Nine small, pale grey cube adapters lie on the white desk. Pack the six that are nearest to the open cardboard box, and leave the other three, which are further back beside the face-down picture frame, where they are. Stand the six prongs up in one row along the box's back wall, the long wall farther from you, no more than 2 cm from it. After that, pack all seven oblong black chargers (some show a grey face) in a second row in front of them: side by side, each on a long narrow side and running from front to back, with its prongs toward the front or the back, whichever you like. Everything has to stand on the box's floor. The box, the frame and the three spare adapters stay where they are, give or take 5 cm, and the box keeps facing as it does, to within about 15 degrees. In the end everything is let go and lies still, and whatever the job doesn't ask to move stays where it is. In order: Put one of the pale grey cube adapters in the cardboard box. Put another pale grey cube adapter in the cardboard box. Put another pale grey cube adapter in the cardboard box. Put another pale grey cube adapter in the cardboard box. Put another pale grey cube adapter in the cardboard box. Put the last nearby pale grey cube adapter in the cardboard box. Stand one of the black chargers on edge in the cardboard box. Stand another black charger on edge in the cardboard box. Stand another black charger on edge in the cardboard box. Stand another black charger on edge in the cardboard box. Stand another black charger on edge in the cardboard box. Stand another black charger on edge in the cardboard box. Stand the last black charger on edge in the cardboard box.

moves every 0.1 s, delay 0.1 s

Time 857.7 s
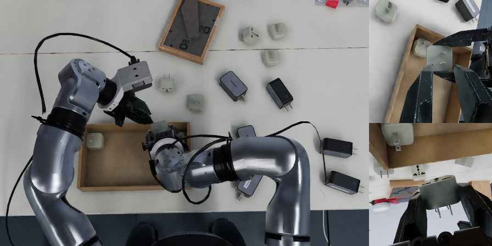C572 R486703312482568571403501474036e536653285 L482692317564575487526462411020e447653278

hold
hold
hold
L503504498
L506507497
L509510496
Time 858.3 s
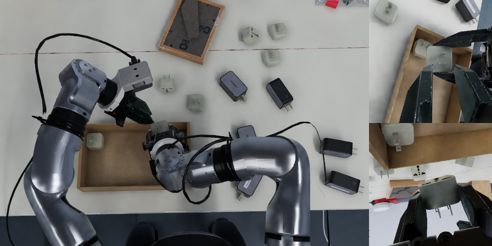C572 R486703312482568571403501474036e536653285 L483693317565575487526462411020e447653278

L509510497
L508509497
L507507497
L506505498
L505504499
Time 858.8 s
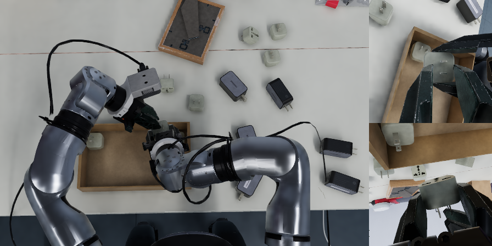C572 R486703312482568571403501475036e536653285 L486697315565575487526462411020e447655279

L505505499
L506506498
L506505498
L504503498
L502501499
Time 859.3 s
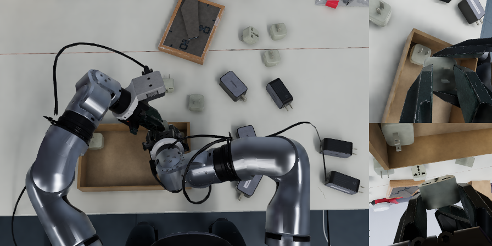C572 R486703312482568571403501475036e536653285 L488699315565575487526462411020e447656279

hold
hold
hold
L500499500500500500480
L500499500500500500480
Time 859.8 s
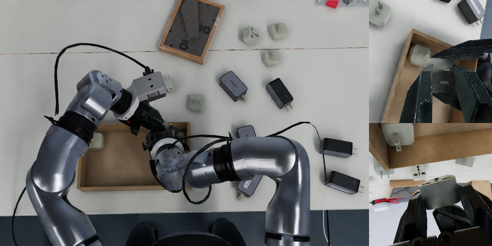C572 R486703312482568571403501475036e536653285 L489699315565575487526462411015e447656279

L500500500500500500492
L500500500501500500495
L500500500501500500495
L500500500500500500495
hold
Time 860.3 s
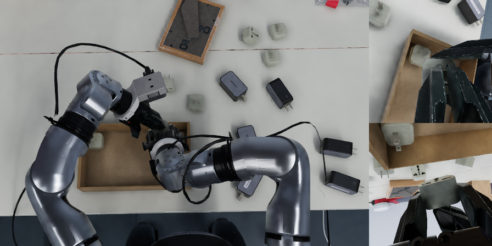C572 R486703312482568571403501474036e536653285 L489699315565575487526462411006e447656279

hold
hold
hold
R500499500499500500514
R500499499499500500511
